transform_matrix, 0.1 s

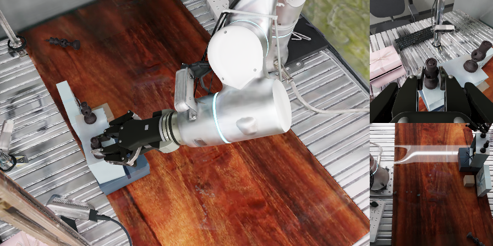R 646 182 267, 75 -43 -50, -50 -87 0, 25. Camera 637 550 1007, -23 -39 -89, -88 47 2
matrix: 0.431 -0.499 0.752 0.646 -0.250 -0.867 -0.432 0.182 0.867 -0.002 -0.498 0.267; gripper: 0.025

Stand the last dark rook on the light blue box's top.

matrix: 0.430 -0.499 0.752 0.646 -0.249 -0.867 -0.433 0.182 0.868 -0.001 -0.497 0.267; gripper: 0.042
